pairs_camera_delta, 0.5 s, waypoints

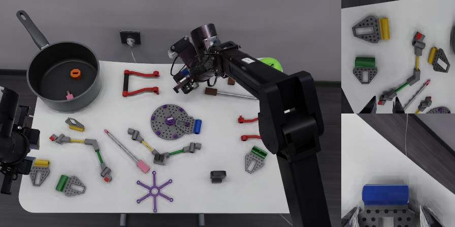R 56 -106 963, -28 10 95, 75 -59 28, 59. L -296 86 713, 2 23 97, 14 -97 22, 15. Camera 841, 2 -42 -91

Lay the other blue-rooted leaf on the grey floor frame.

R: position x=-2 y=-3 z=-7 rotation rx=+0.2 ry=+0.1 rz=+0.0 grip=-49 | L: position x=-1 y=+1 z=-1 rotation rx=+0.0 ry=+0.1 rz=+0.5 grip=+1
